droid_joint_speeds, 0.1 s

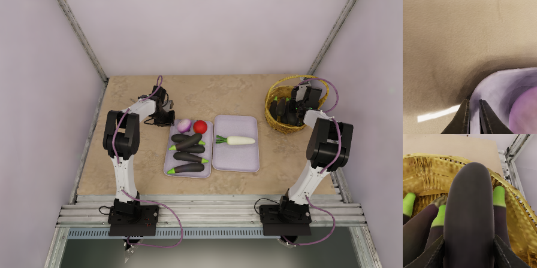R joints -15 110 67 5 -3 -16, 507 -434 101, 77 -16 -61, -5 -98 19, 37. L joints -11 122 87 -41 15 -9, 434 181 19, 17 -29 -94, -8 -96 28, 11. Camera -158 18 954, 49 1 -87, 0 -100 -1

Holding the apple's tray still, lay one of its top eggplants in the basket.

[0.01, 0.03, 0.02, 0.00, -0.01, 0.01, 0.44, 0.00, -0.01, -0.02, 0.01, 0.00, 0.00, 1.00]
